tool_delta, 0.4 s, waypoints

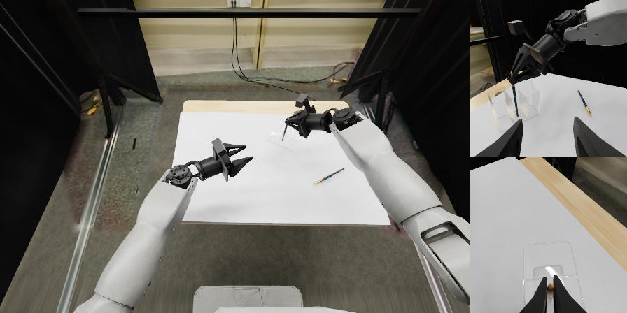R 201 684 552, -68 57 47, 57 0 82, 6. L 35 619 374, 91 3 42, 42 0 -91, 44. Camera 819, 0 86 51, 100 0 0

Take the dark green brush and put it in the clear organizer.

R500500500500500500519 L500500500500500500501
